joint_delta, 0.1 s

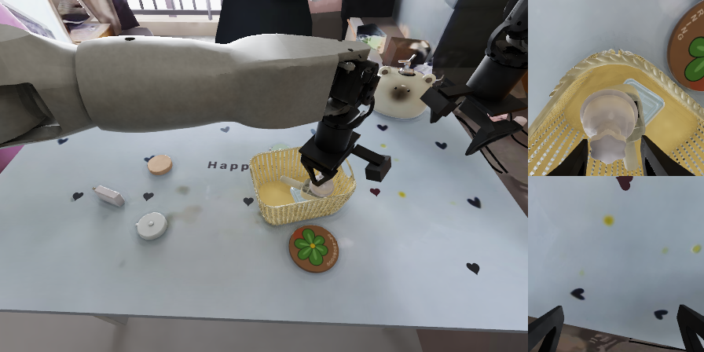R joints -88 -66 80 109 2 -26 99, 527 -294 162, 0 0 -100, 96 28 0, 89. L joints 95 26 -97 -104 7 38 84, 490 -55 84, 0 1 -100, -78 63 1, 40. Torso joints -555. Base. Head 0 51. Camera 159 62 492, 63 0 -78, 0 -100 0

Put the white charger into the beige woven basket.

L519500512500511500524501 B500500500
